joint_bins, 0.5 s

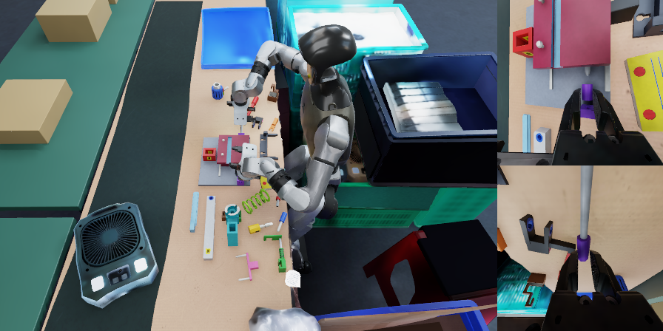R joints -72 -64 85 -18 3 65 63, 239 -227 32, -1 -26 -97, 100 -6 0, 15. L joints -36 50 -42 -25 4 41 -54, 251 54 33, 20 -50 -84, -96 5 -26, 15. Camera 260 737 948, -3 -61 -79, -100 5 0

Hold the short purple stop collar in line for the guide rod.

125 140 128 126 128 142 130 0 128 128 128 127 128 128 128 0
